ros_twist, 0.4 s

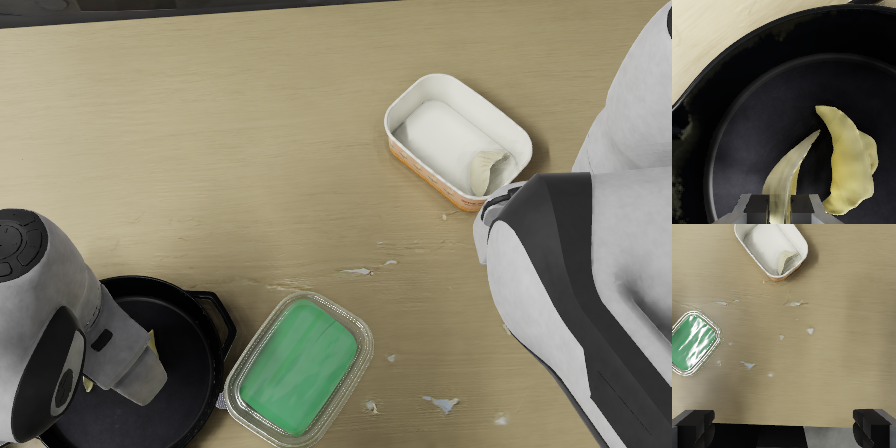R 330 -216 315, -2 -1 -100, 3 -100 1, 78. L 379 241 42, 0 0 -100, -67 -74 0, 11. Camera 85 11 962, 41 -4 -91, -10 -100 0

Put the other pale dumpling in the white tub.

right_twist: {linear: {x: 0.000, y: 0.000, z: 0.000}, angular: {x: 0.00, y: 0.00, z: 0.00}}
right_gripper: {position: 0.078}
left_twist: {linear: {x: -0.001, y: 0.001, z: 0.000}, angular: {x: 0.00, y: 0.00, z: 0.00}}
left_gripper: {position: 0.002}
